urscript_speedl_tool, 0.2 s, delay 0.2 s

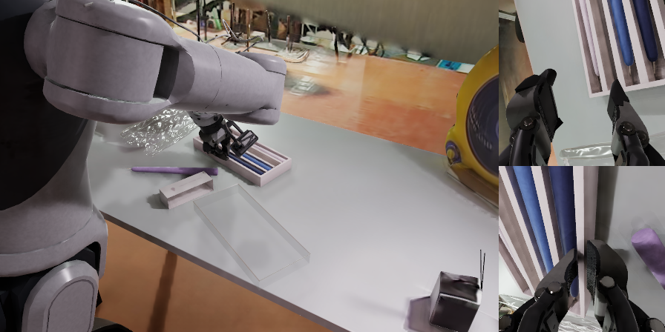R -72 629 952, 24 94 24, -67 34 -66, 8. L -130 553 1088, 79 54 -27, -61 70 -37, 44. Camera 665, 0 57 82, 100 0 0

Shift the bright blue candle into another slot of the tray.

speedl(in_tool([0.035, -0.018, 0.006, 0.00, -0.01, -0.02]), a=5) # right
rq_move(255) # right
speedl(in_tool([0.000, 0.000, 0.000, 0.00, 0.00, 0.00]), a=5) # left
rq_move(161) # left
